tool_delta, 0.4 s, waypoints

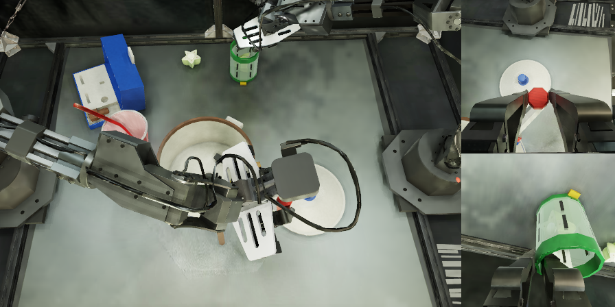R 60 697 644, -19 88 43, -92 -1 -39, 4. L 80 533 183, 66 71 23, 23 10 -97, 23. Camera 778, 0 90 44, 100 0 0

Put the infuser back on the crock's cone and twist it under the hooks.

R500500500500500500496 L496499504499501499477
